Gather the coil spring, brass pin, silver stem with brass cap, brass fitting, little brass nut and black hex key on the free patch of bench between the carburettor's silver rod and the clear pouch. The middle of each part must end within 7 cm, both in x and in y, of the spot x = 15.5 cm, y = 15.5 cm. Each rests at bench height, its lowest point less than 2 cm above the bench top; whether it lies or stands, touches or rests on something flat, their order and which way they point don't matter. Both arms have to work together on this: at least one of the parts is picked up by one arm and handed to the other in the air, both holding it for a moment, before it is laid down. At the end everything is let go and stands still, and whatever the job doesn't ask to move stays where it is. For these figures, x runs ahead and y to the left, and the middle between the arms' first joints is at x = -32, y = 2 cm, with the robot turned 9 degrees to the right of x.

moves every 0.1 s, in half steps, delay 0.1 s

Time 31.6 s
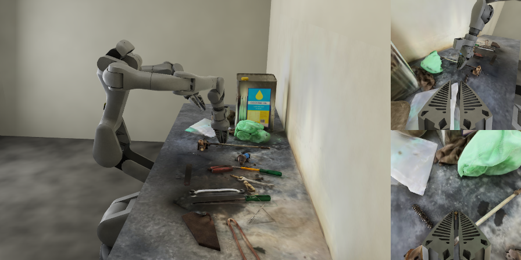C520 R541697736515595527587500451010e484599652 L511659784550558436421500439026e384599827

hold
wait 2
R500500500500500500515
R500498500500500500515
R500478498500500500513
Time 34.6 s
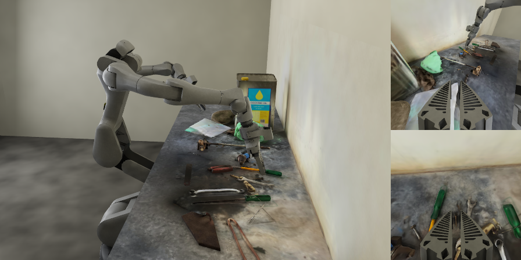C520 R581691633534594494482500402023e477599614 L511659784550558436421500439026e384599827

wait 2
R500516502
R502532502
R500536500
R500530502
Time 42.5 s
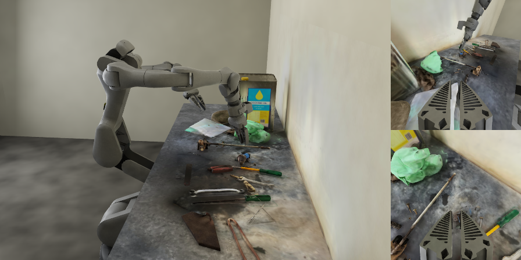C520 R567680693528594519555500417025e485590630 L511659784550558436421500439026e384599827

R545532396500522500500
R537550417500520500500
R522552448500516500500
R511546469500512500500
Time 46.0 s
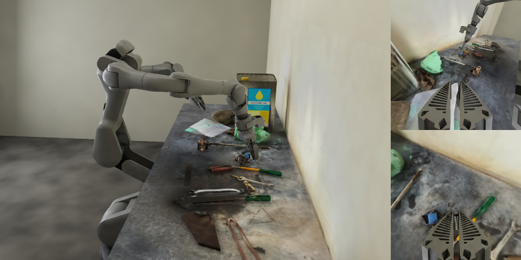C520 R577690671532594513538500408013e483594625 L511659784550558436421500439026e384599827

hold
R497480508500496500490
R494460515500494500490
R483442546502486500490
R470436571500480500490
R459456600500478498490
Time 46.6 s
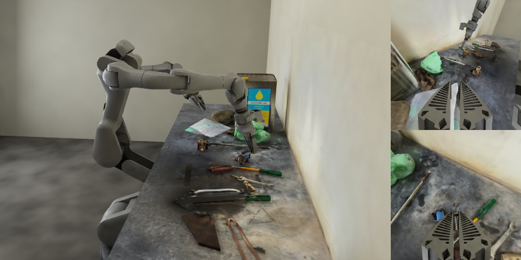C520 R574682677530594515545500410013e483591626 L511659784550558436421500439026e384599827

R453478618500476498490
R449494625502476498490
R450498627502478498490
R450502627502480498490
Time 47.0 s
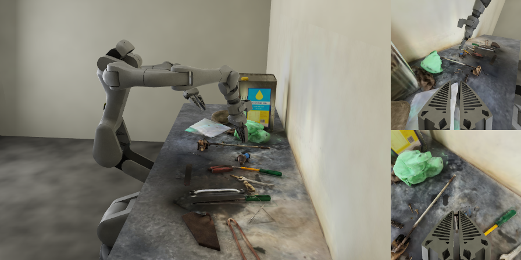C520 R564677700528594520558500419013e485588632 L511659784550558436421500439026e384599827

R446504631502478500490
R446502631500478500490
R448502629500478498490
R446504629500478498490
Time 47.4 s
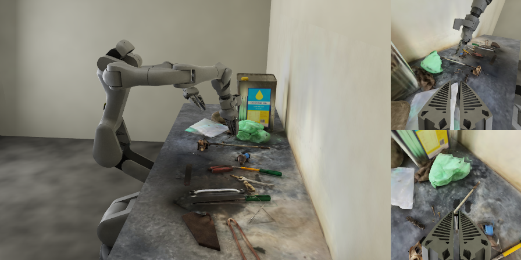C520 R554677726525593525570500429013e486589645 L511659784550558436421500439026e384599827

R446504629502478500490
R449520619502478500490
R453536604500478498490
R466564571500480498490
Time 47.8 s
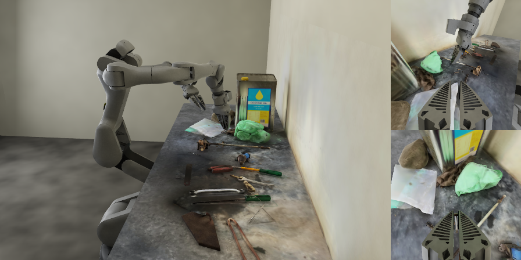C520 R544678750522593530580500440013e484590661 L511659784550558436421500439026e384599827

R479582548500482500490
R487574525500488500490
R490558519502492500490
R497546508
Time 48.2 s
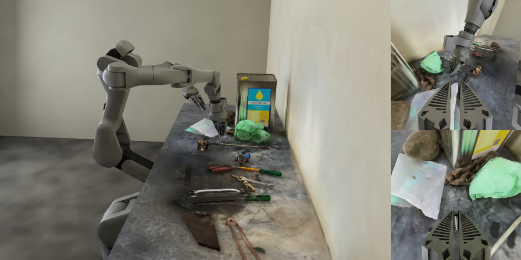C520 R540692758519593532586500449013e481595669 L511659784550558436421500439026e384599827

R500536504e489532511
R500520500e491524507
R490514499
R498508498
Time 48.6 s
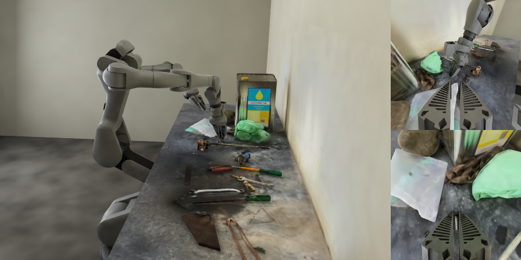C520 R540697759519593533587500450013e480600670 L511659784550558436421500439026e384599827

R500504498
hold
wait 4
R500500500500500500514
R500498500500500500510
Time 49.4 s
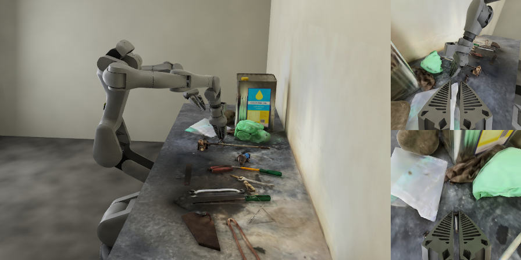C520 R540697759519593532587500450013e480600670 L511659784550558436421500439026e384599827

R500478500500500500508
R500456500
R498424498494484499518
R497404494490468497518
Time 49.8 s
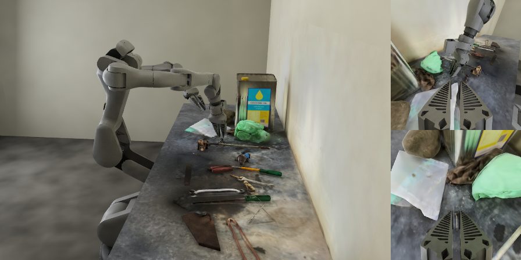C520 R539692759517593532588500453025e481596669 L511659784550558436421500439026e384599827

R481410470485456494510
R457426449483448494500
R434456425485448494500
R419478413485448494500e520440404
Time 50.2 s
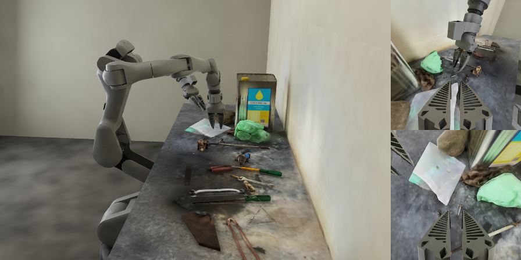C520 R530678752509596527599496484037e484580664 L511659784550558436421500439026e384599827

R412490404484448496500e512450409
R403494409486450499500
R405496408484450496500
R407494408484448496500
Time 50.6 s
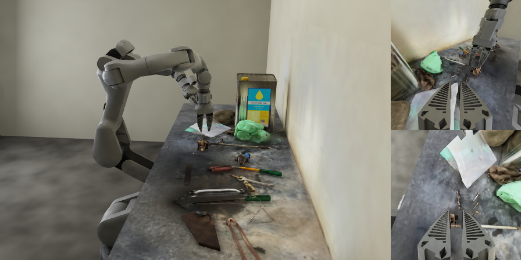C520 R511677734503598518597493522037e486569647 L511659784550558436421500439026e384599827

R414506417484446498500
R422520423484448498500e492472465
R443548448486452499500e501504492
R461574466486456499500
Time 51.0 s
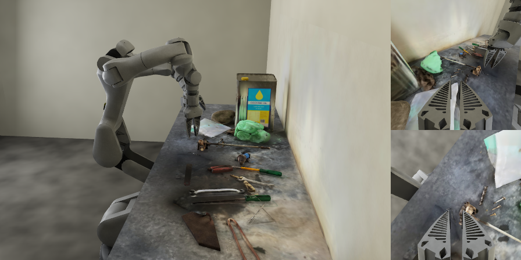C520 R495680717501600507582495557037e484561639 L511659784550558436421500439026e384599827

R473570487490466501500
R480556496494476503500
R492530499496488502500
R492510499
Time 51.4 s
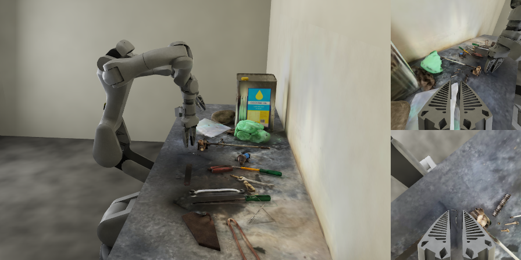C520 R491692714501600501568499574037e485565642 L511659784550558436421500439026e384599827

R496502498
hold
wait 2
R503512494
R503522490
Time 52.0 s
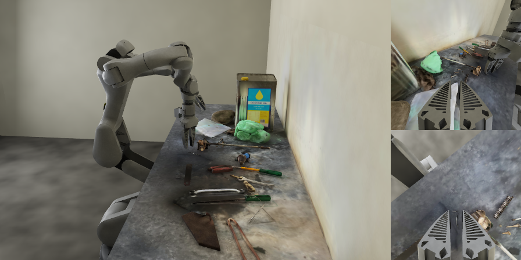C520 R491693714500600500567500574037e485565643 L511659784550558436421500439026e384599827

R503522492
R502518498
R502516500
R502514502
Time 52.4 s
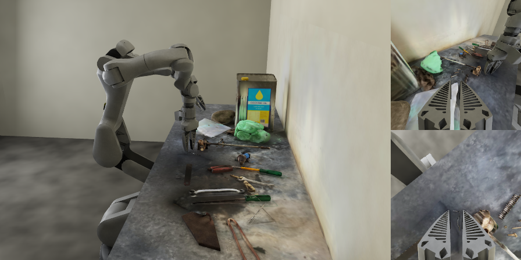C520 R491696713500600499567500574037e486567643 L511659784550558436421500439026e384599827

R502512502
R500510502
R500510500
R502510500
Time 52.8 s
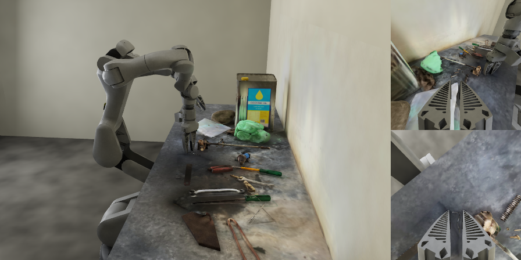C520 R491699713500600499567500574037e486569643 L511659784550558436421500439026e384599827

R502508502
R500506502
hold
hold
